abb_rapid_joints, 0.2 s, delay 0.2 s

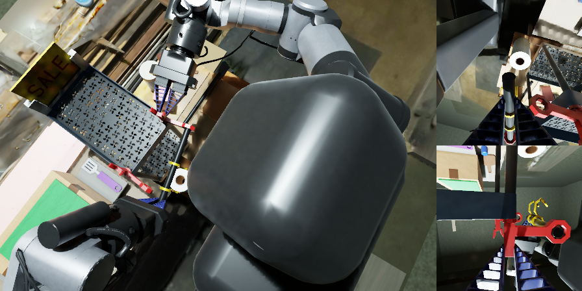R joints -38 -53 23 -85 -133 81 8, 336 -74 329, -18 94 -30, -98 -18 3, 16. L joints -56 74 -29 -137 106 86 -90, 223 115 315, -10 -30 -95, 96 21 -17, 14. Camera 113 25 950, 10 -16 -98, -86 -51 0
T_ROB_R: MoveAbsJ [-38.1,-52.5,22.8,-85.1,-132.9,80.6,7.9], vmax, fine, tool0;
T_ROB_R: g_MoveTo 15.8;
T_ROB_L: MoveAbsJ [-55.5,74.0,-28.9,-137.0,106.0,85.5,-90.4], vmax, fine, tool0;
T_ROB_L: g_MoveTo 14.4;

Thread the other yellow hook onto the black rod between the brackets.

T_ROB_R: g_MoveTo 0.0;
T_ROB_L: MoveAbsJ [-57.3,72.3,-30.2,-136.5,105.2,86.2,-92.0], vmax, fine, tool0;
T_ROB_L: g_MoveTo 0.0;
